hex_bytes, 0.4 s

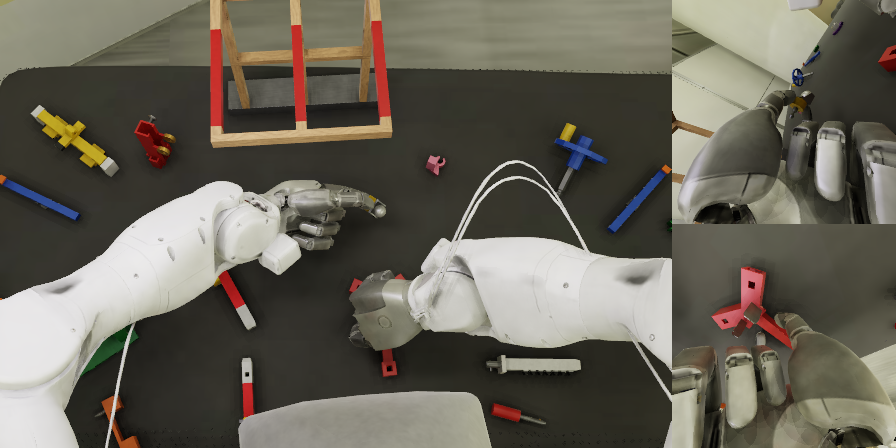R 68 994 190, -3 96 29, 99 -1 11, 30, tips -49 -72 197, -47 -108 197, -28 -73 99, -8 -77 94, 10 -85 84. L 47 919 341, 99 0 -10, 3 96 29, 20, tips -46 79 192, -47 107 191, -28 77 99, -7 79 94, 11 85 83. Camera 1015, 0 95 32, 100 0 0

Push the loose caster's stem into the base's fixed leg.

7FA80383E8017FD807C7B8127DA7F28098167F8800800800800800800800800800800800800800800800FFF800800800800800800800800800800800800800800800
